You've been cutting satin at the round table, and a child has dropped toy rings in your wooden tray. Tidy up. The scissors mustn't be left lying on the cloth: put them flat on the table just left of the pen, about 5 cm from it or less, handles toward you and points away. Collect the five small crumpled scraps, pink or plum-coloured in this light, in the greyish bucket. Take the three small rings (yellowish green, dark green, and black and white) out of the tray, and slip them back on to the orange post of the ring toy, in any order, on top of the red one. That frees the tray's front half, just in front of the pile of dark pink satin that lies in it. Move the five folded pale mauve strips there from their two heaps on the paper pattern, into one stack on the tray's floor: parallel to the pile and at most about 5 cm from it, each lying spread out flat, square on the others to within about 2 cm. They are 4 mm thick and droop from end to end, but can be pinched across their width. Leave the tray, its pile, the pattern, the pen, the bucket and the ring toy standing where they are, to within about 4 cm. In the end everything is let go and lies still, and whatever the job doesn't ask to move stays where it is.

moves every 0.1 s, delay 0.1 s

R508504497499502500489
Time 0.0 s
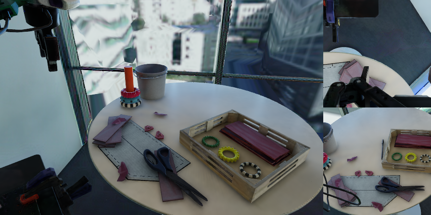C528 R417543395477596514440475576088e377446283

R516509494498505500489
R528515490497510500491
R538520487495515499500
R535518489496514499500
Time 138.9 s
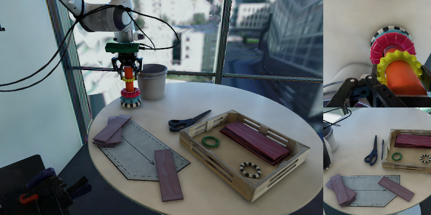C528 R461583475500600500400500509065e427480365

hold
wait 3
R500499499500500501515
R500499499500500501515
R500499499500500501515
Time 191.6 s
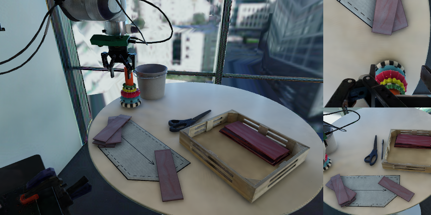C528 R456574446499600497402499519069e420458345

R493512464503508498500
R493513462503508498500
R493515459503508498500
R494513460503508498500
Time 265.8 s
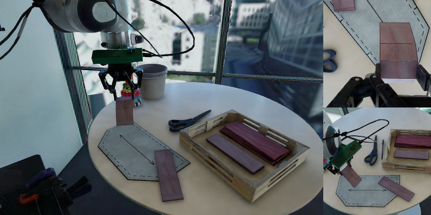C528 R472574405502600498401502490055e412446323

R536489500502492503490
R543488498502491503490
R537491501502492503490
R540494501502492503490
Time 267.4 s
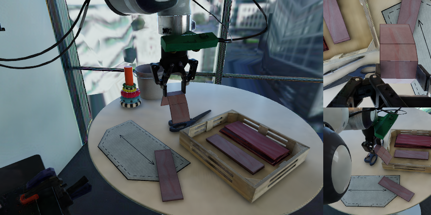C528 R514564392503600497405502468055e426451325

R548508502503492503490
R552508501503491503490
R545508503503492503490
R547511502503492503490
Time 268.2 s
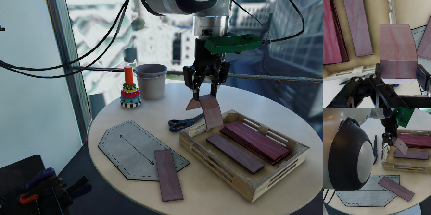C528 R537565386502600497409500458055e439459328

R548522502504491503490
R551525501504491503490
R544523503504492503490
R541531503504492502490
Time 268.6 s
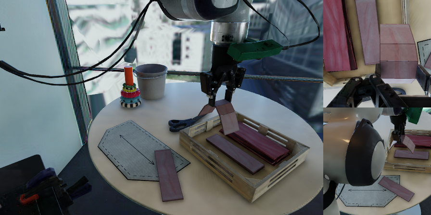C528 R547569383501600496412499453055e446465330

R539537504504492502490
R540544503504491502490
R534537504504493502490
R529543505504494501490
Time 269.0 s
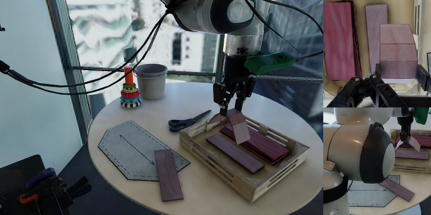C528 R555577381500600496414498449055e453472331

R523547507505494501490
R520548508505494500490
R518553509505495500490
R517553509505496499490
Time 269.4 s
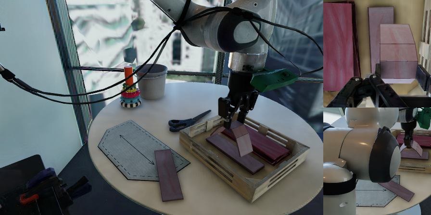C528 R557588381499600495416496446055e458478333

R516548509505497499490
R516543508505497499490
R515537508505497499490
R515532508506497498490
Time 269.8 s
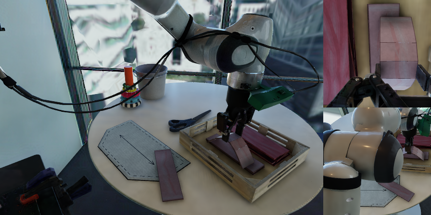C528 R557599381498600495416495446055e461484334

R515529508506497498490
R514523508505497498490
R513521507505498499490
R513520507505498499490
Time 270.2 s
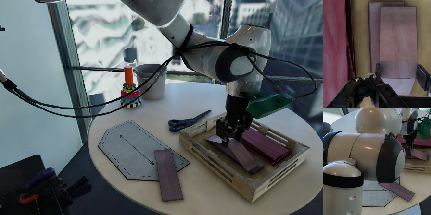C528 R557604381498600495416496446055e462486335

R513521507505498499490
R513522507505498498490
R513523507505498498490
R513521507505498498490
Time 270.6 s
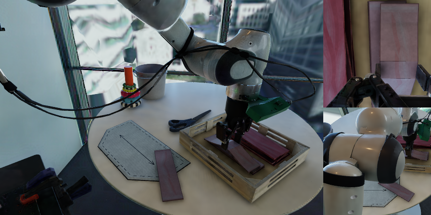C528 R557606381498600495416496446055e463488335

R513518507505498499490
R513515507505498499490
R513513507505498499490
R512512507505498499490
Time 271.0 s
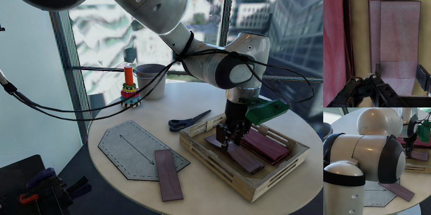C528 R558608381498600495416496446055e463489335

R511512506505498499490
R510512506505498499490
R507509506504499500490
R504505505503499500490
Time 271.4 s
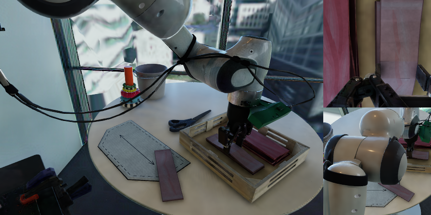C528 R560611382499600498417499444055e464491335

R501500504
R499498503
R498497501
R498498500
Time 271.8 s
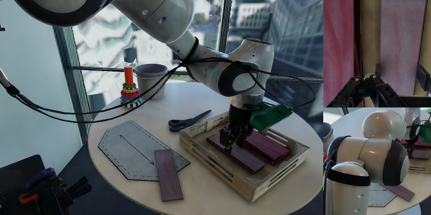C528 R561611383499600500417500444055e465493334

R498498498
R498498498
R498498498
R498498498
R498498498
R498498498
R498498498
R497499498
R497499498
R497500498
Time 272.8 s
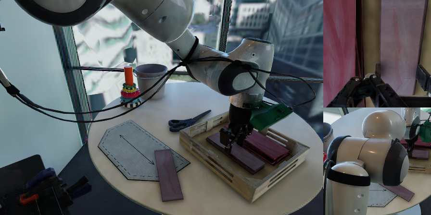C528 R561611383500600500417500444055e465493334

R497500498
R497500498
R498500498
hold
hold
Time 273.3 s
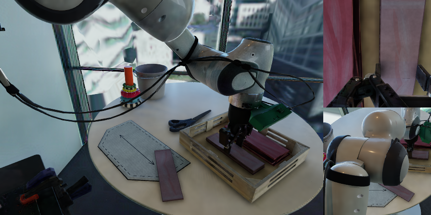C528 R560611383499600500417499444055e465492334

hold
hold
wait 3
R501500501500500500515
R501500501500500500515
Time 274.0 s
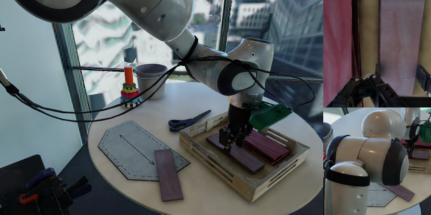C528 R560611382499600500417499444055e465492334

R501500501500500500515
R501500501500500500506
hold
hold
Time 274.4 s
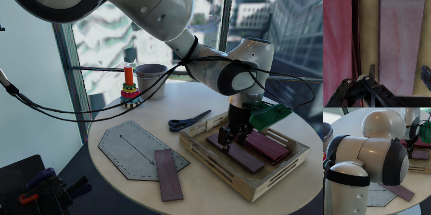C528 R560610383499600500417499444070e465491334

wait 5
R501491500
R501482500
R498463499500502500500
R493447498500504500500
R475440491499509501500
R457439485499513502500
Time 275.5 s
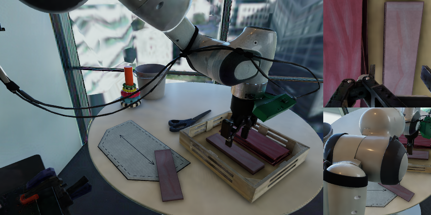C528 R562599384502600501416502445070e462485333

R443454479499514503500
R435469476498513503500
R434480475498513503500
R449490480499510501500
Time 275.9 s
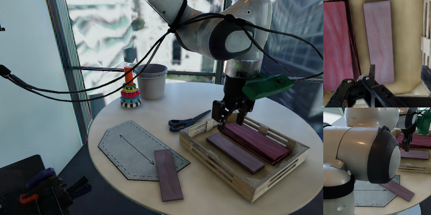C528 R550586379500600500411500455070e453472330

R451496482500510500500
R451498482500510500500
R447499481500511499500
R457498485500509499500
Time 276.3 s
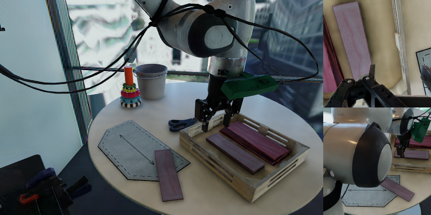C528 R538586374499600499407498463070e446463327

R455498485500509499500
R453499485501510499500
R453500485501510499500
R450502484500510499500
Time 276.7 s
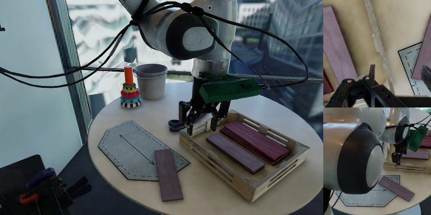C528 R527586370498600500405498470070e439457324

R451502484500510498500
R457501487500509498500
R462501488500507498500
R468501490500506498500
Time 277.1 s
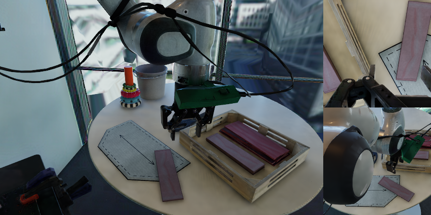C528 R516587366498600499403498477070e432453322

R473501491500506498500
R478500493500505498500
R481500495501504499500
R484500496501503499500
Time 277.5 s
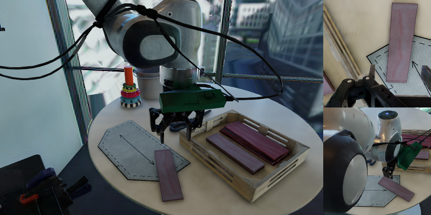C528 R510588364498600499402498481070e429450320

R485500497501503499500
R486500497500503498500
R486500497500503498500
R487500498
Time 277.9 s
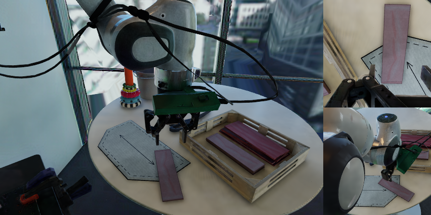C528 R507589362498600500402498483070e427449319

R490499499
R493499500
R495498500
R496499501
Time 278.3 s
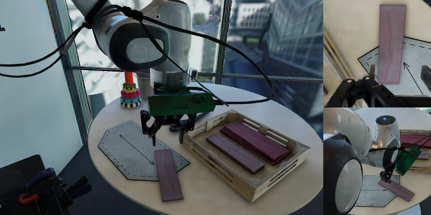C528 R506589362499600500401499483070e426449319

R496499501
R497499500
hold
hold
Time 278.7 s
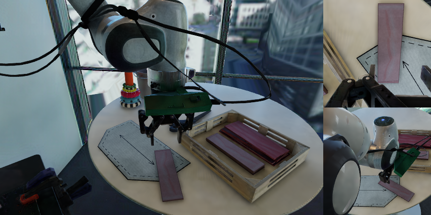C528 R504588362499600500401500485070e425448318

hold
hold
hold
hold
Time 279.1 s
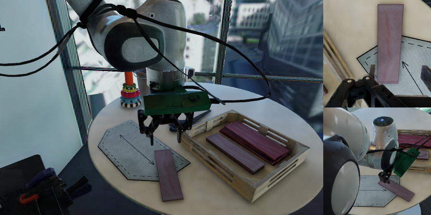C528 R504588362500600500401500484070e425448318

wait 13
R502509500
R503517499
R504531499
R503543499500499500500
R503540500
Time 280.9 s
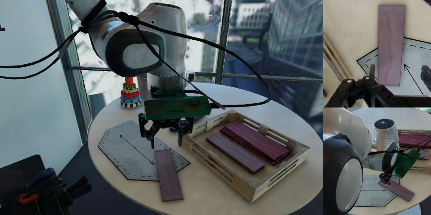C528 R505594361500600500401500485070e428450320

R502540500
R502535500
R504530501
R504525501500498500500
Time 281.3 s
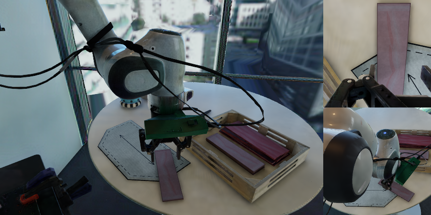C528 R504605361500600499401500485070e435454324

R505521502
R506514502
R506512502
R506511501
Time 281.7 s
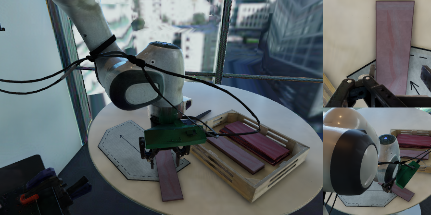C528 R504610361500600499401500485070e438457325

R506511501
R505512501
R505512501
R505511501
